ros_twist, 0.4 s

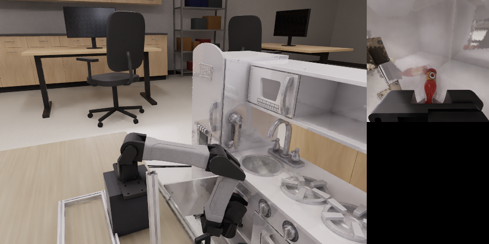R 425 0 10, 70 70 -14, 70 -71 -8, 14. Camera -117 -695 734, 38 86 -35, 92 -40 0

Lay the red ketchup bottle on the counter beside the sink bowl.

twist: {linear: {x: 0.000, y: 0.000, z: 0.000}, angular: {x: 0.01, y: 0.00, z: 0.00}}
gripper: {position: 0.000}
